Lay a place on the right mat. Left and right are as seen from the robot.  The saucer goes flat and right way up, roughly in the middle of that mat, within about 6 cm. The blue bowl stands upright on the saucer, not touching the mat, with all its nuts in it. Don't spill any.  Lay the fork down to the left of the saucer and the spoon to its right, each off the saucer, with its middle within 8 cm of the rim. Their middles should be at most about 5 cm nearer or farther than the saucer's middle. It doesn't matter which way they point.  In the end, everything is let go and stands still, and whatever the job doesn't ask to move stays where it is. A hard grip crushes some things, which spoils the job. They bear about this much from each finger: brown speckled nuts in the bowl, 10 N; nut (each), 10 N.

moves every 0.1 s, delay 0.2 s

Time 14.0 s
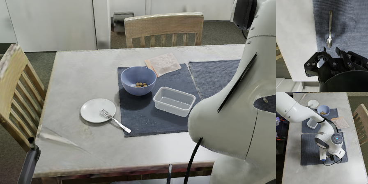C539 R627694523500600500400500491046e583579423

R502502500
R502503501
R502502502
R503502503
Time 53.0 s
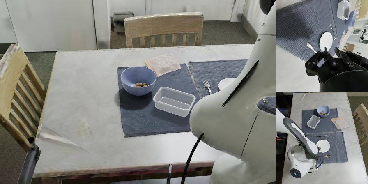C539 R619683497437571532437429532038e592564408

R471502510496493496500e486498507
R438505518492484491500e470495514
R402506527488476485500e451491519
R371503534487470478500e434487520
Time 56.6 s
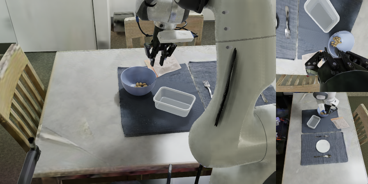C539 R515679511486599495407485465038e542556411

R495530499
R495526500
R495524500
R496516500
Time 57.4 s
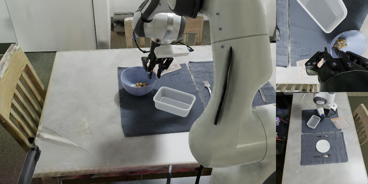C539 R513694510487599494407486465038e540562416

R497500502
R497500502500500501462
R498500502500500501462
R498500501500500501466
R498501500500500501475
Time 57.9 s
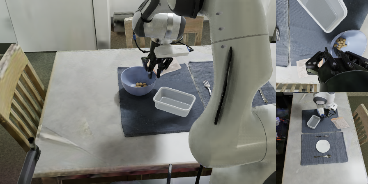C539 R513694510487599495407486465034e540562417

R499501500500500500485
R500502500500500500494
R501494500500499500495
R502486500500499500495
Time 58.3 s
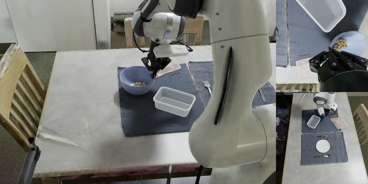C539 R512693510486599495407485466005e540562417

R502473500
R502462499
R502445495
R503431492
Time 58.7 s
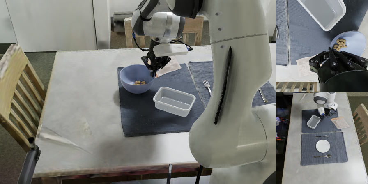C539 R512692512486599496407485466005e540562416

R503442490
R504459489
R505478488
R506492487498501498495
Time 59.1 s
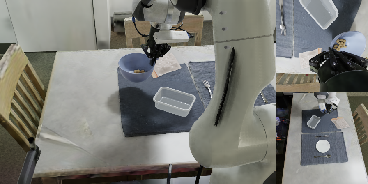C539 R511679514485599496408484465005e541558412

R507497487498501497495
R507496488498501497495
R506494490
R505493492
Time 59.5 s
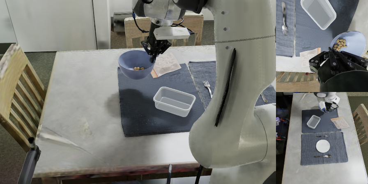C539 R511675513485599496408484465005e541556410

R504493495
R502495496
R501498498
hold
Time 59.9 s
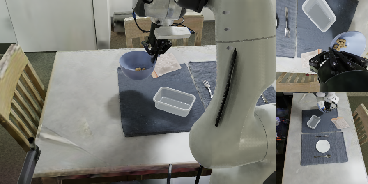C539 R512674511486599495407485466005e541554409

R500502501
R500502502
R499502503
R499502503
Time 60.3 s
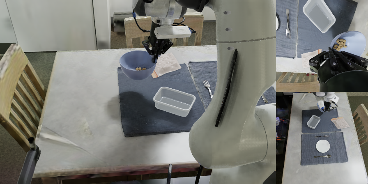C539 R513673510487599495407486466005e542554409

R499502503
R499502503
R499502503
R499502503
R510503507e503504505
R541505516e513507510
R587509527e527513518
R637514533e544519525
R615512527e538518522
R637515520e548522523
R649517510499497502495e554526521
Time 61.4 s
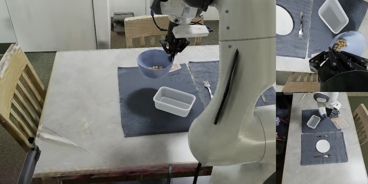C539 R537675515488599496406488467005e548555411

R609513506499497503495e541521516
R625515497500497503495e548524514
R625515488500497503495e550525510
R620514482500497503495e549524507
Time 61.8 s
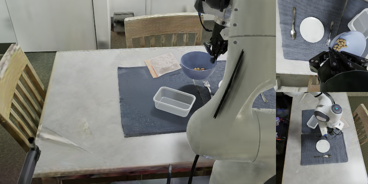C539 R576679518489599495406488468005e561560416

R594512483500497504495e541521504
R553508492501497504495e526515504
R517505502501497504495
R494502509501497503495
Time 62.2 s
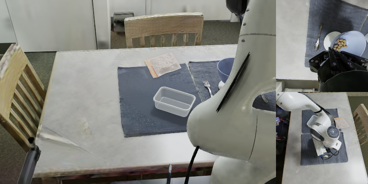C539 R616682510489599494406488468005e575565417

R488500511501497503495
R490500509501498503495
R495501506501499503495
R498502504501499503495
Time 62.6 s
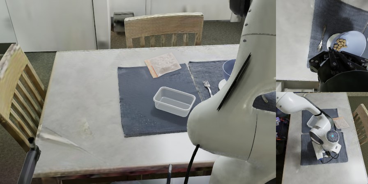C539 R619683511489599494407487466005e577566418

R500502503501499503495
R501501501
hold
hold
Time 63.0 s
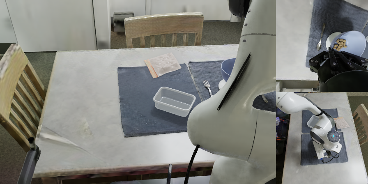C539 R617683512487599494407486465005e577567418

hold
R498499500
R497500500
R498500500
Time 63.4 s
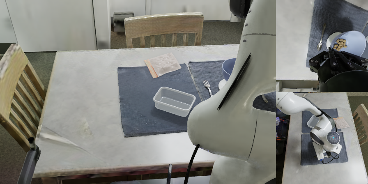C539 R618683512486599494408485465005e578568418

hold
hold
hold
hold
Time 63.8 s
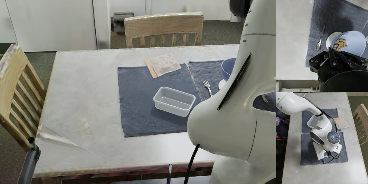C539 R618683512486599494408485465005e578568418

R499511499
R498523499
R498528499
R499529500
R501521502
R502512503
R503505504503501498495
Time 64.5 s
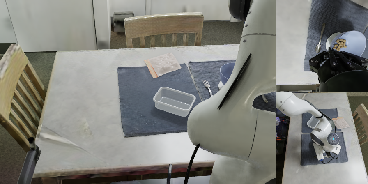C539 R617690511485599492408483465005e578570420

R503501505503501498495
R501501503
hold
R499501498
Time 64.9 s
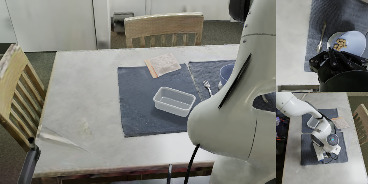C539 R617691512486599494407485465005e578571420

R499501498
R499500498500500500525
R499500498500500500525
R499500498500500500523
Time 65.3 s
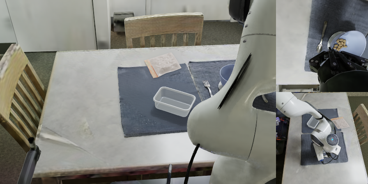C539 R617692512486599495407485466006e578571420

R499498498500500500513
R500477500
R502455501
R502436500499499500520
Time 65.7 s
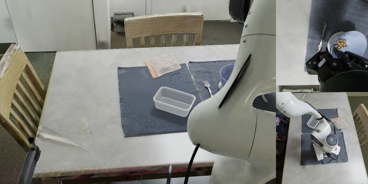C539 R617692512486599495407486466030e578571420

R501425496498499501520
R502422494497500500540
R503424493497500499540
R504448493496500499536
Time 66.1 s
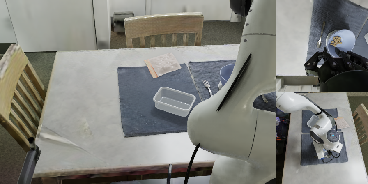C539 R617677514485599498408485465047e577565416

R505471493496501498527
R506491494495501497518
R507502494495501497509
R507504494494501497500
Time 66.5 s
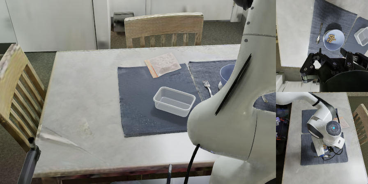C539 R616660513484599499408485464084e576558411

R507504494495501497500
R506503497496501497500
R505502501497500498500
R503500503
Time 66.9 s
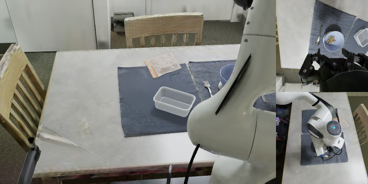C539 R617660512485599497408485465088e575558411

R503500504
R502500503
R501500502
hold
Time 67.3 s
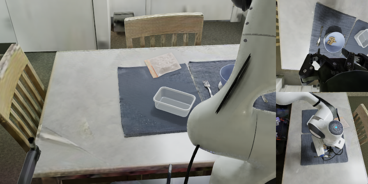C539 R618661512487599494407485465088e575560412

hold
hold
hold
hold
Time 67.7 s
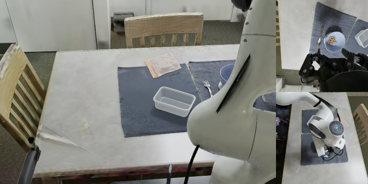C539 R618661512487599494407486465088e576560413

hold
hold
hold
hold
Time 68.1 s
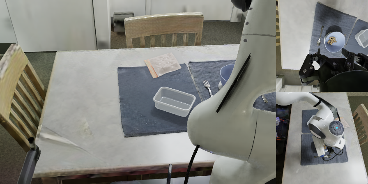C539 R618661512487599494407486465088e576560413

hold
hold
hold
hold
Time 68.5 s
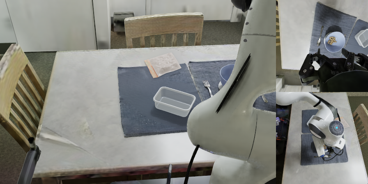C539 R618661512487599494407486465088e576560413

hold
hold
hold
hold
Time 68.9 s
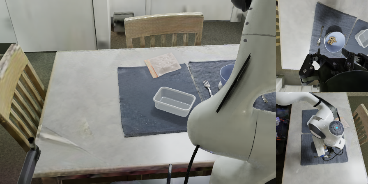C539 R618661512487599494407486465088e576560413

done
